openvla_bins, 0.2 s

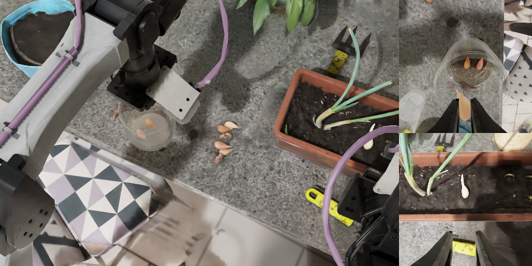R 269 68 659, 28 -40 87, 92 38 -12, 20. L -83 -63 741, 5 33 94, -53 81 -25, 9. Camera 854, 0 -32 -95

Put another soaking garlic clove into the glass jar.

128 128 128 128 128 128 58 128 128 128 127 129 128 17
